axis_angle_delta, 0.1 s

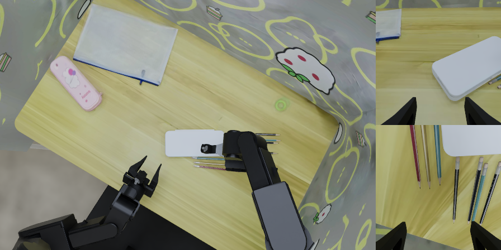R 499 -88 106, 0 -29 -96, 89 43 -14, 67. L 333 136 93, 91 4 -42, 4 -100 -1, 49. Camera 395 41 1278, 9 5 -99, 53 -85 0

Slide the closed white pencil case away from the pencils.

right position: -1.2 6.1 -1.3; rotation: 0.82 -0.48 0.31 6.6; gripper: 10.0
left position: 0.0 0.0 0.0; gripper: 5.0
